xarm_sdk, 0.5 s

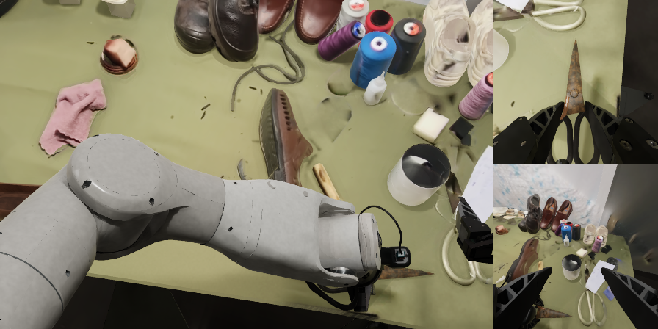R 358 -310 263, 79 19 -58, 25 -97 3, 82. L 291 -198 12, 6 -34 -94, -99 -17 0, 35. Camera 101 -22 916, 36 7 -93, 18 -98 0
right.set_servo_cartesian([357.7, -310.4, 263.1, 177.5, -54.2, 16.7])
right.set_gripper_position(850)
left.set_servo_cartesian([291.5, -197.6, 12.5, 179.9, -20.2, -80.2])
left.set_gripper_position(362)

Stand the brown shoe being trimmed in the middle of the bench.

left.set_servo_cartesian([292.4, -199.0, 16.0, 179.9, -20.4, -80.1])
left.set_gripper_position(583)
